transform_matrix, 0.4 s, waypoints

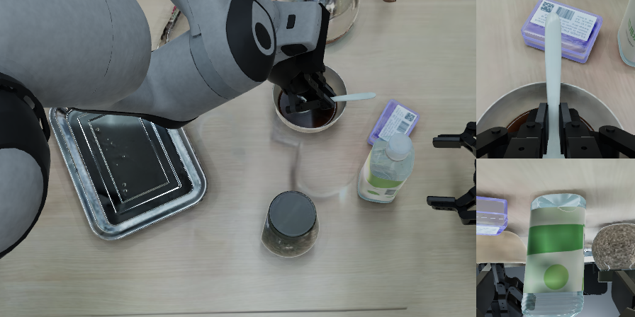R 384 -320 87, 19 89 -42, -97 22 4, 85. L 516 -172 65, -13 -60 -79, -98 19 2, 9. Camera 113 -34 893, 34 0 -94, -1 -100 0
right matrix: -0.125 -0.974 0.186 0.384 -0.405 0.222 0.887 -0.320 -0.906 0.036 -0.423 0.087; gripper: 0.085
left matrix: -0.134 -0.982 -0.133 0.516 -0.779 0.187 -0.599 -0.172 0.613 0.023 -0.790 0.065; gripper: 0.009

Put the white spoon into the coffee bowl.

right matrix: -0.125 -0.975 0.186 0.384 -0.405 0.222 0.887 -0.320 -0.906 0.035 -0.422 0.088
left matrix: -0.141 -0.984 -0.106 0.519 -0.786 0.176 -0.593 -0.175 0.602 -0.001 -0.798 0.062; gripper: 0.000
